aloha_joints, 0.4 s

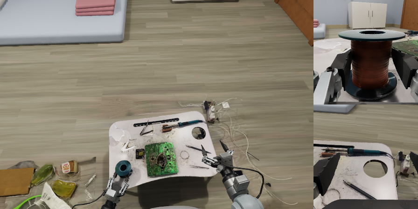R joints -97 71 30 129 13 -14 1, 420 -203 418, 95 17 -26, 18 -98 2, 92. L joints 96 -64 -24 -88 -25 -46 17, 345 230 295, 93 -35 6, -35 -94 0, 51. Camera 133 72 1219, 55 -3 -84, -5 -100 0
[1.667, -1.114, -0.420, -1.539, -0.436, -0.802, 0.288, 0.56, -1.700, 1.247, 0.525, 2.259, 0.232, -0.238, 0.012, 1.00]

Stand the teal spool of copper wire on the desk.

[1.661, -1.173, -0.472, -1.520, -0.438, -0.797, 0.361, 0.10, -1.700, 1.247, 0.525, 2.259, 0.232, -0.238, 0.012, 1.00]
